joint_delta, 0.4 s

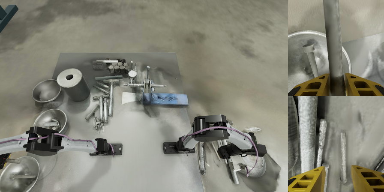R joints -102 88 57 -58 0 66, -49 -480 64, 0 -1 -100, -21 98 -1, 34. L joints 101 126 127 -79 7 20, -71 695 163, 8 24 -97, 99 -17 4, 18. Camera -193 20 969, 52 -3 -85, -3 -100 2

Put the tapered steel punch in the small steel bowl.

R498499498490498501500 L586568578418427526482
